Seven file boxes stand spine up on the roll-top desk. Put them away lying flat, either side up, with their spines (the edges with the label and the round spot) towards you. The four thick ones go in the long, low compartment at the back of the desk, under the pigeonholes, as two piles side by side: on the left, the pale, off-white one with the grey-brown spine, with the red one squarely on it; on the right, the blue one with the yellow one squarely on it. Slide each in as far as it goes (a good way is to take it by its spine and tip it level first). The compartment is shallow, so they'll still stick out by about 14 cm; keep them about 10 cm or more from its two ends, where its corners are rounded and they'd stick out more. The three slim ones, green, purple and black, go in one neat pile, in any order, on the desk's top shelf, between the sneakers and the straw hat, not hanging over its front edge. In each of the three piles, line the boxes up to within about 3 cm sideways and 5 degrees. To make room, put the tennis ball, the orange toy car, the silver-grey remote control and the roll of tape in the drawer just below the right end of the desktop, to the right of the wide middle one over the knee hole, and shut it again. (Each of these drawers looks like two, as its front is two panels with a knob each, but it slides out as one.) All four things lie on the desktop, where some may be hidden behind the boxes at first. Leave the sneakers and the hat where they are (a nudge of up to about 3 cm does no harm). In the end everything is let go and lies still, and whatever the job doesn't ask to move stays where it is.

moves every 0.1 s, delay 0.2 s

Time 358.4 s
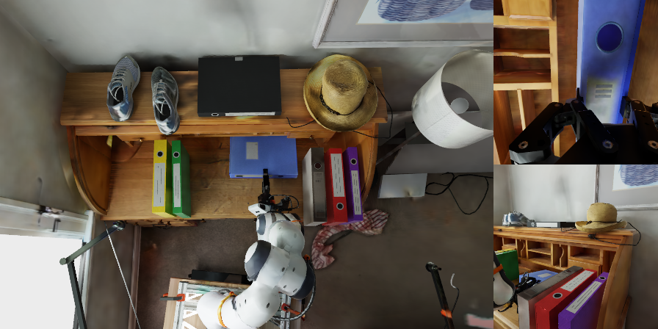C577 R519887338498517599502599483047e523763231

R502520509497500500540
R503517504497500500540
R503514503497500500540
R501512503497499500534
R500513502497499500525
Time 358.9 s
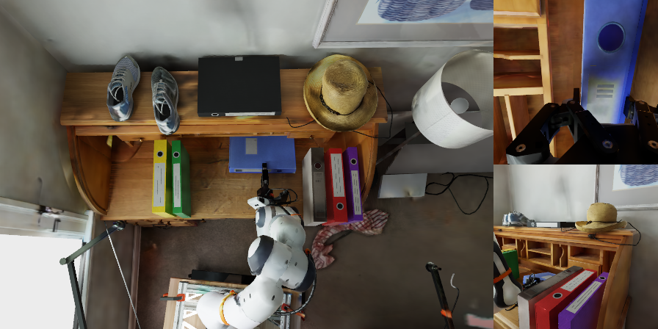C577 R519890342499517598501598483068e525768234

R499514501496499500515
R499513501497499500506
R499509501
R499505501
R499502501
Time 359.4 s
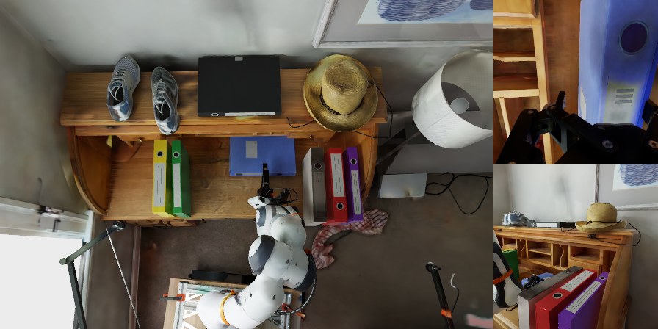C577 R519892343499520598501598480088e526769235

hold
hold
hold
hold
R499501501490499500500
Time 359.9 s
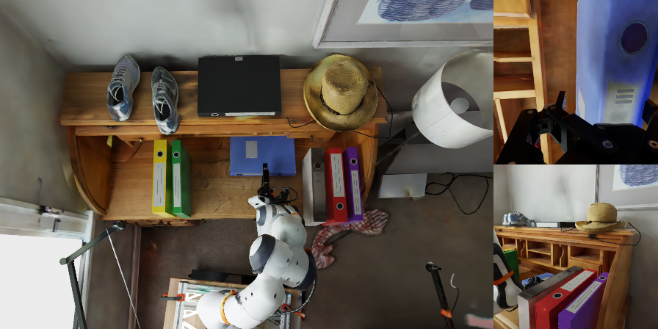C577 R519893343498520598501598480088e526769235

R499503503481499500500
R500508497472500500500
R501509489468502500500
R501504476475503501500
R500499466482503502500
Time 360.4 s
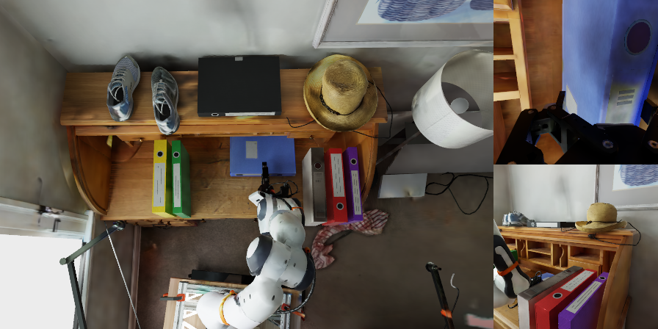C577 R519898342496543590505590458088e523766234

R500497460491504502500
R500496456497504502500
R498493462503505503500
R498488470509505503500e491481487
R498482484513504502500e492485490
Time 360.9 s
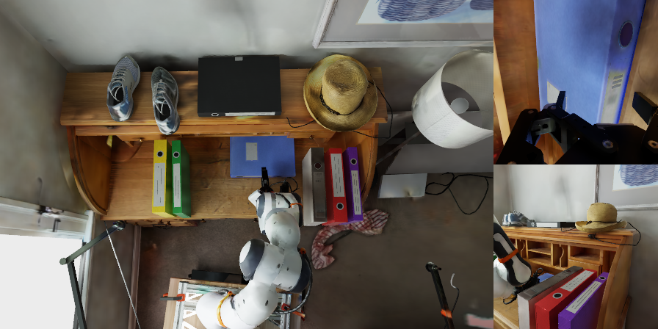C577 R518899333496555583505583445088e519761233

R497478493514503502500
R497478508512503502500
R498480520509502501500
R499485531506502501500
R499489541504502501500
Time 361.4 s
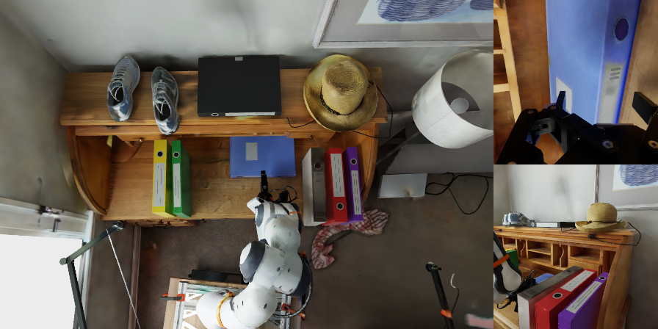C577 R517896333497544590503590456088e519760232

R498494533502502502500
R498501521500503503500
R500504515499504503500
R501504514499504503500
R502504513499504503500
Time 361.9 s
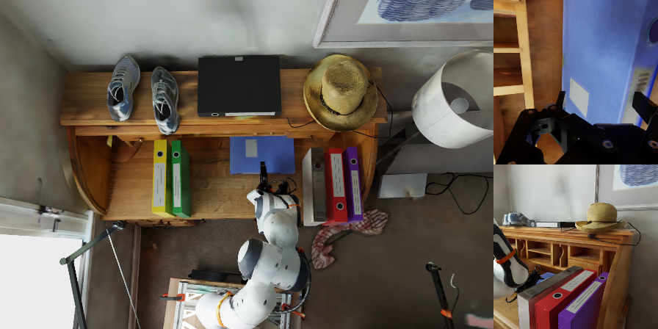C577 R517892343496540591505591460088e518761234

R501503512499504503500
R501503508499504503500
R500503505499504503500
R500502504499504503500
R501502503499504503500
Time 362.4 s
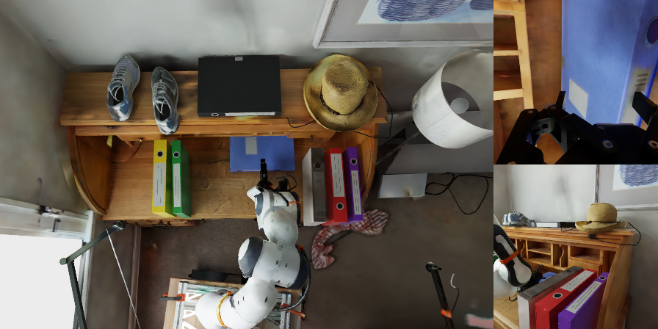C577 R517892346496541591505591460088e518763235

R500502503499503503500
R500502503499503503500
R500501503500503503500
R501501502
hold
hold
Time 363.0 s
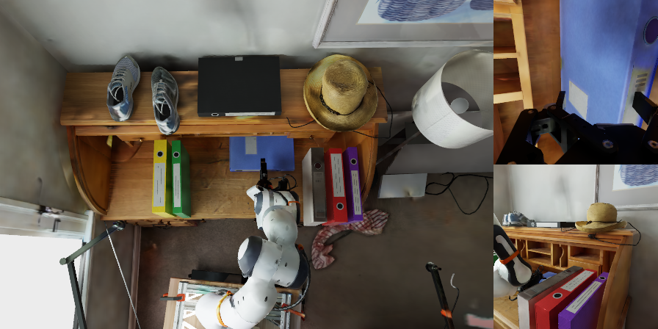C577 R517893346497541591501591459088e518763236

hold
hold
hold
hold
hold
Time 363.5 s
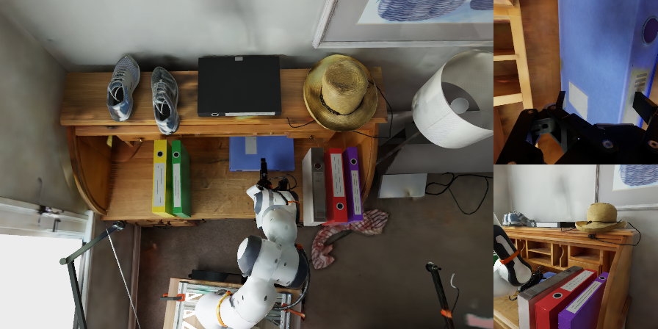C577 R517893346497541591501591459088e518762235

R501492482
R501485463
R490474450504489492500
R480463441508479485500
R467455449513467477500
R457453460516460471500
R449456470518456468468
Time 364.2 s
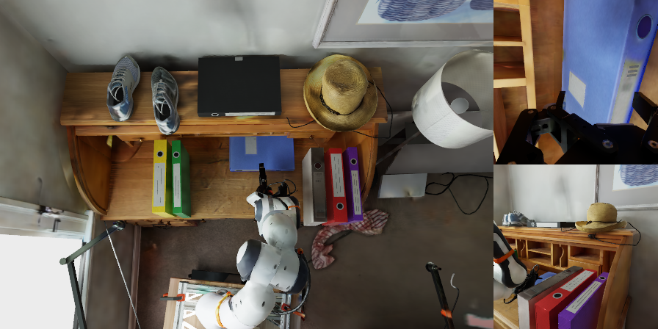C577 R512886336484535592520593468088e516757231

R445459476519454466468
R444462478521454466471
R445464479522453466481
R446466480522453466491
R448467482523453467500
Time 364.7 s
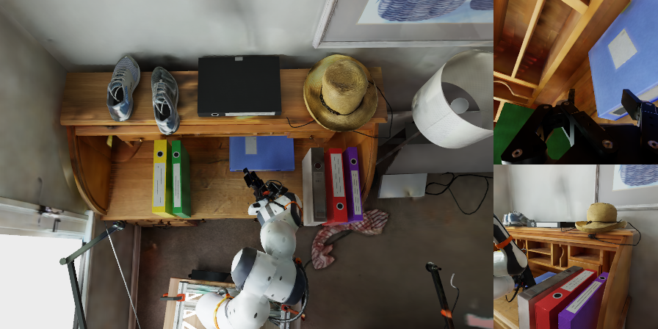C577 R493873332446527579561578515056e512751226

R450468483524453468500
R451469482524453468500
R453471481525453469500
R455472480525453470500
R456472479525452470500
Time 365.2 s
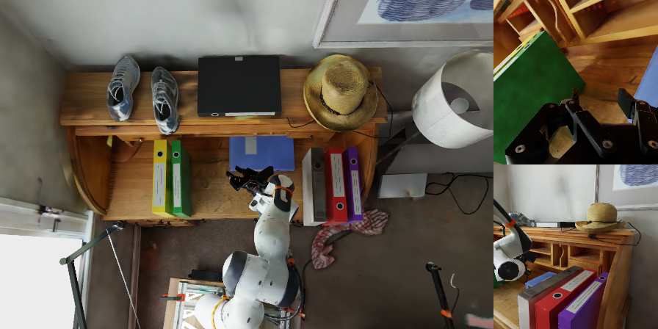C577 R474862330420536548560539570056e506747225

R457473479525452471500
R458472479525452472500
R460473478525451472500
R462473478525451472500
R464474477525450473500
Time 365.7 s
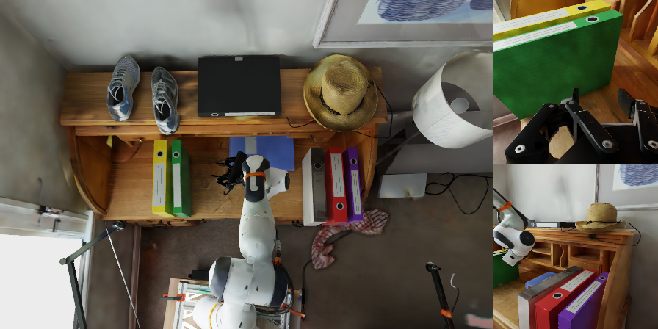C577 R459853327418555516520501598056e498744223

R466474478524450473500
R468475478523450473500
R470475478523450473500
R472475479522449473500
R474476480522449473500
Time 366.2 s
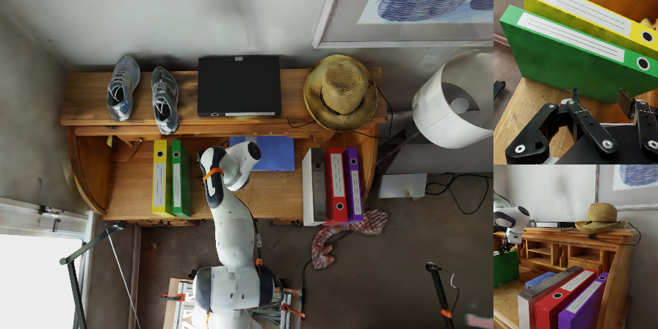C577 R442843324439579494457474587056e488740219

R475476481521449473500
R476477483520448473500
R478477485519448472500
R481486492517449473500
R483494497514451473500
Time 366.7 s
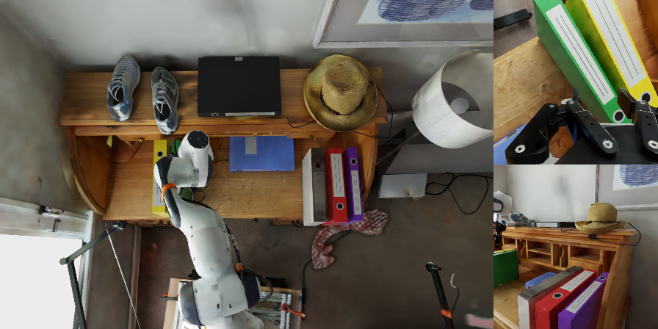C577 R427834320474596493409478536056e479738216

R494521499508465480500
R503545500503477487500
R511544502500487493500
R514534503499492496500
R514519501500494496500
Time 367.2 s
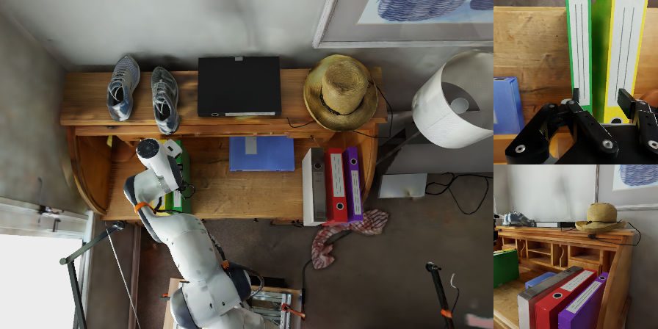C577 R419838320497600500400497496056e475739216

R513507499501495496500
R513502498501495496500
R512501498501496497500
R511501497501496497500
R509501496500498498500
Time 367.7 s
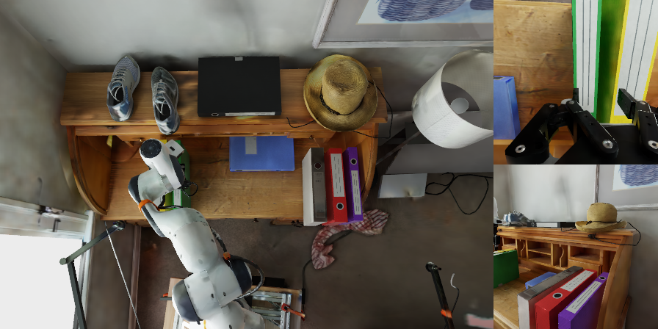C577 R420842321498600500400498493056e476741220

R507501495
R504500495
R502499496
R500499497
hold
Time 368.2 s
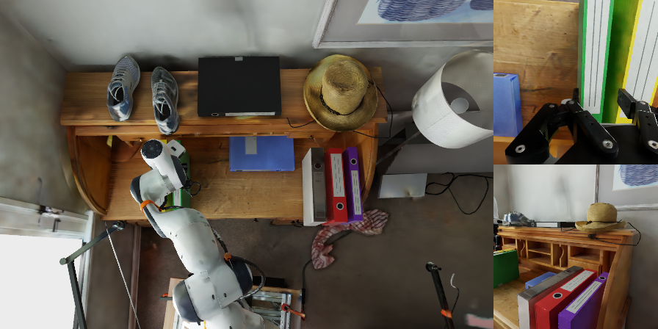C577 R422843320500600500400500491056e476740219

hold
hold
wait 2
R500513499
R500526498
R500533499
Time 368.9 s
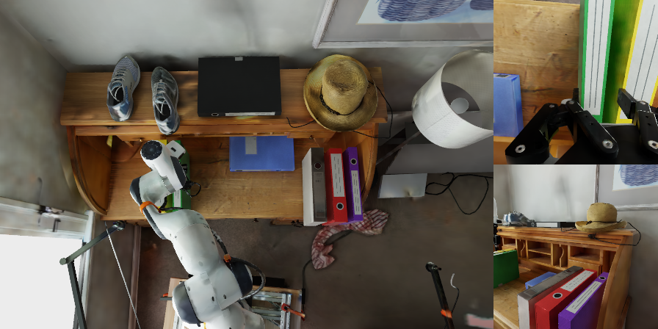C577 R423843320500600500400500491056e476740219

R499535502
R498535504
R498535506
R498530506
R497526506
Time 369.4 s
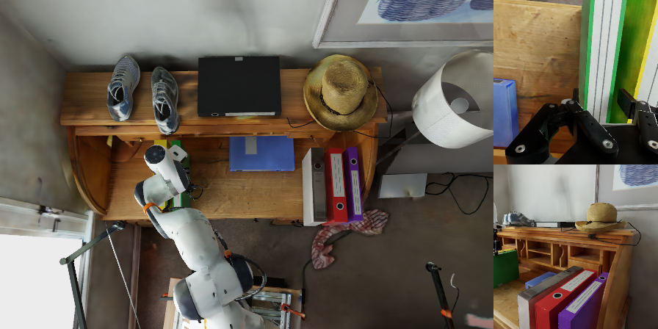C577 R423853318500600499401500489056e476741221

R497516506
R496508506
R497503506502502500460
R497502506502502500460
R497502506502502500460
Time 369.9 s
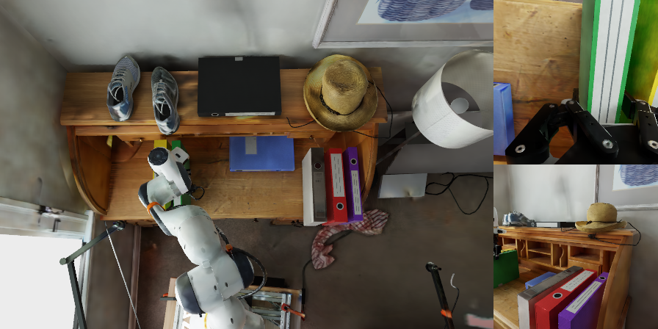C577 R423858318499600499401499489048e477743224

R497503505501502500460
R497503505501502500461
R497503505501502500461
R497503505501502500461
R498503505
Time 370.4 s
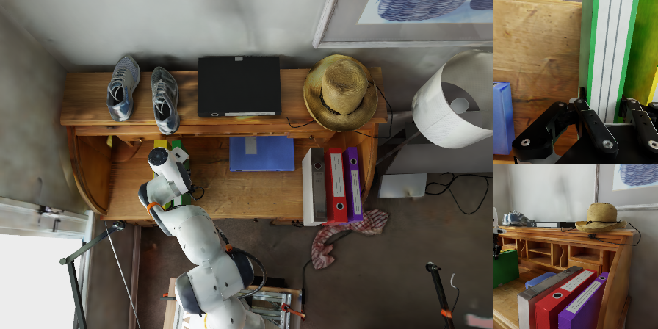C577 R423858318500600499401500490039e477743224

R499503504
R499503503
R500503502
R507484493
R515466484499499500490
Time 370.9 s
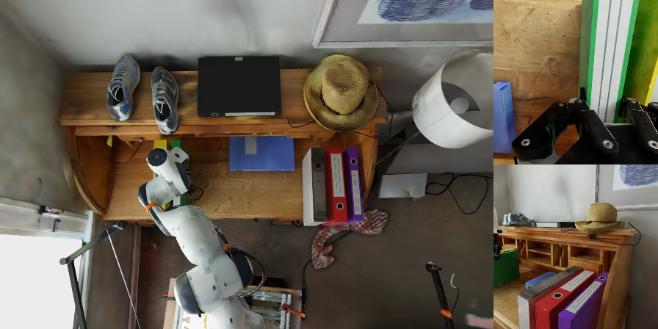C577 R423858319500600501400500491039e476742222

R526450466496497499490
R535437447494495498490
R540428431493489496490
R541426423494484494490
R542423427496479494490
R542422434498476494490
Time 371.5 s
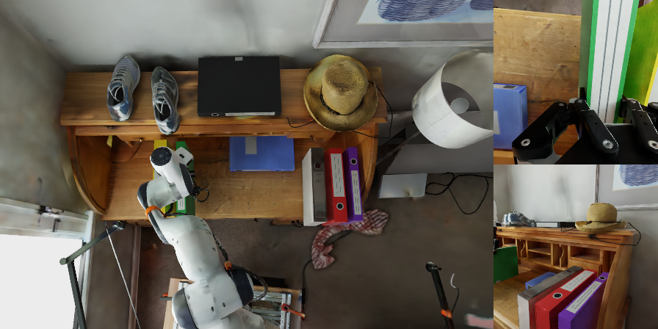C577 R433842310503600496401502487039e476737208

R544419448502473494490
R544418458504471495490
R544417468506469495490
R541418473507468495490
R539419478509468494490
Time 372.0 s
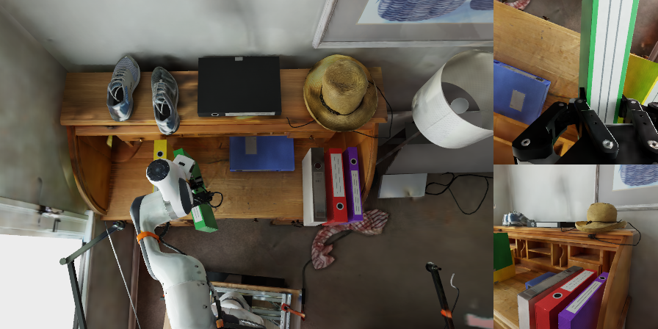C577 R450810298513599505412514455039e473732180

R538420481511468492490e503509440
R537419486513468490490e506510444
R537419491515468488490
R535419500519468487490
R534420510522469486490
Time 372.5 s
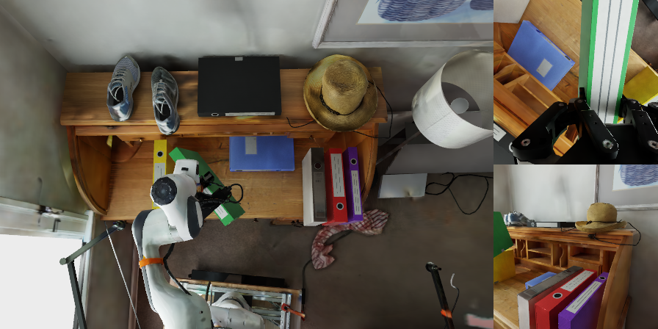C577 R464784297516595525431529434039e474733163

R533424521526470485490
R532430530528472485490
R529443542530474484490
R527455550531476484490
R522474561532478484490
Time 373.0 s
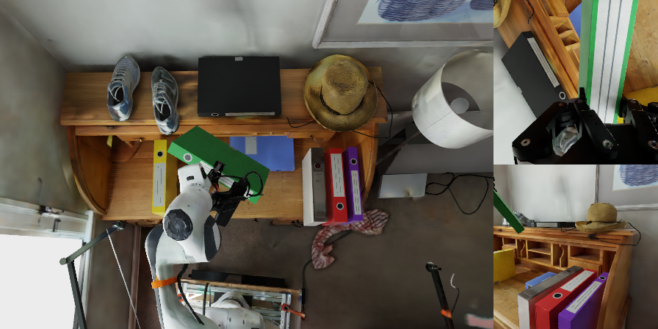C577 R479755309516577562460562433039e478735155

R519489568532480484490
R515507574531482485490
R513519576530483486490
R512531575528485487490
R513536574528487487490
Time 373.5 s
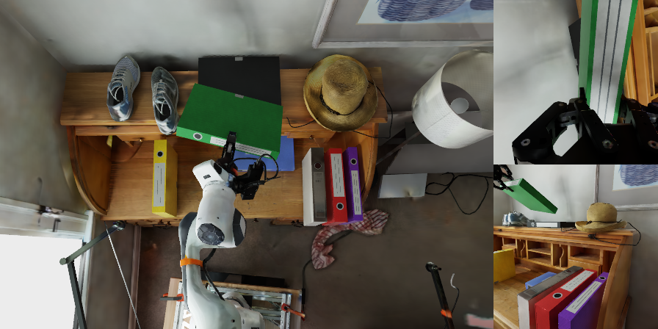C577 R487751335508542590484590460039e481733166

R513545569525490489490
R513551567523493490490
R511546558516496493490
R510537552512499495490
R509512537509501496490
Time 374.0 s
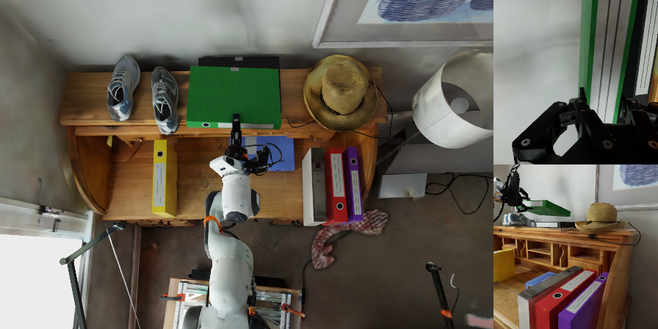C577 R489778359496515599498599485039e485734201

R509491524508502496490
R510483513505503497490
R510480506504503498490
R510479503503503498490
R510480503503503498490
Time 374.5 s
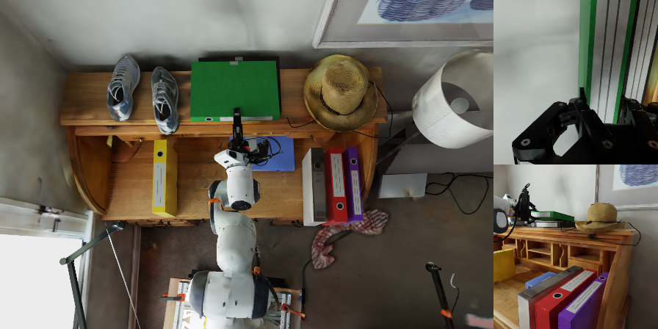C577 R489783366494511599499599489039e487739216

R509482502503503498490
R506488500502502498490
R503494499
R500498498
R500501498
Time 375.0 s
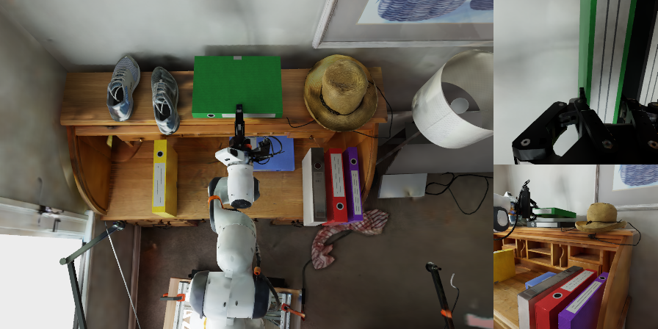C577 R491778368497508600501600492039e487739216

R500502498
R500502498
R500502498
R500502498
R500502498
R500502498
R500502498
R500502498
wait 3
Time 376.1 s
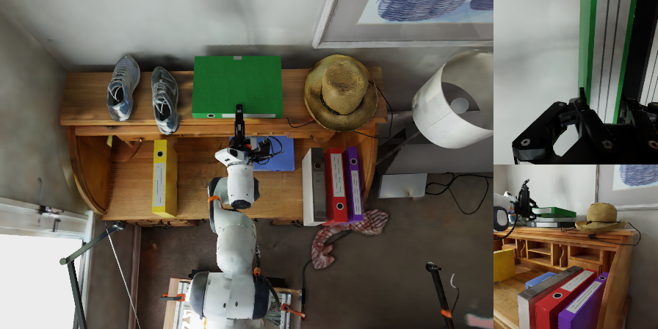C577 R491778367497508600501600492039e487738215

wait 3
R505511504
R509522507500498500490
R509527507
R506529507
R501521506502497501490
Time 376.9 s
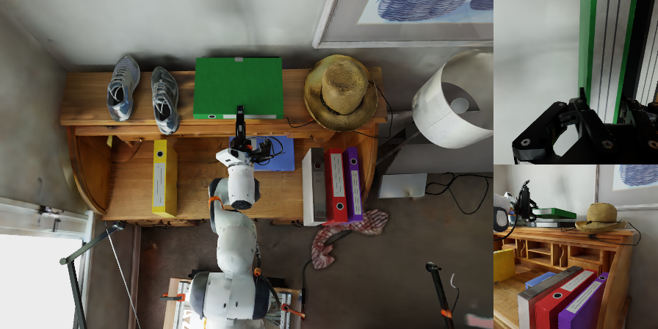C577 R493782367498510599501599490039e488739216

R497514505503497501490
R496511505502497500539
R496510505501497500539
R496510505501497500539
R496509505501497500531
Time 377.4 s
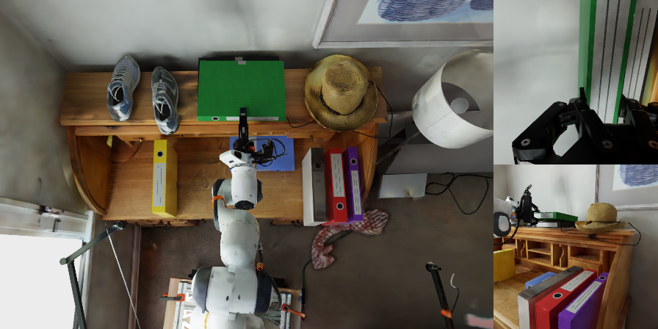C577 R495785367498509600501600491047e489740219

R496507505501498500521
R496506505501498500512
R497506505
R498505505
R499504505
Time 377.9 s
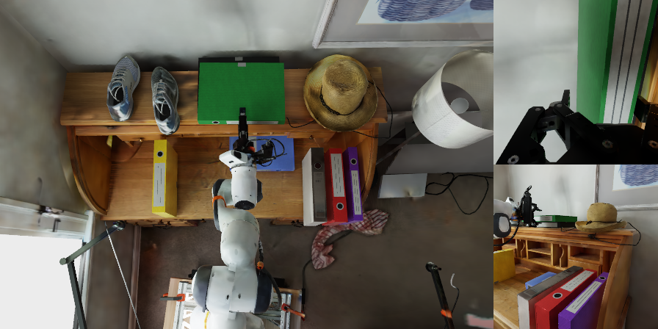C577 R494787367497509600502600491078e489741220

R499501504
R499499502
R499498500
R499498499
hold
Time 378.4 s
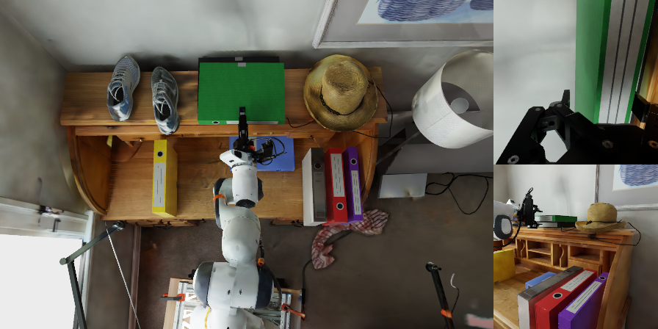C577 R494788369496509600501600492078e489742221

R500500481
R501500463
R501501449
R500503439
R498499447
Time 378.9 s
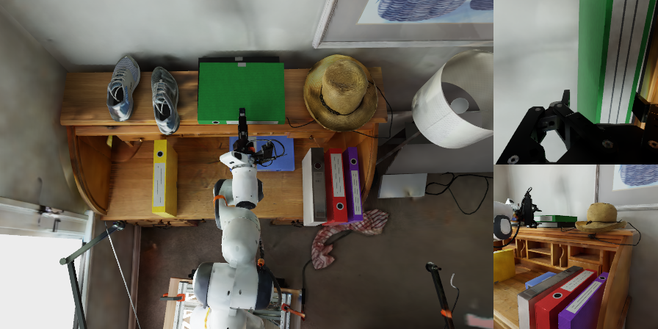C577 R494787365495506600501600494078e489741219

R497495457
R495482473
R494471484
R495477503497500500500
R495485518497500499500
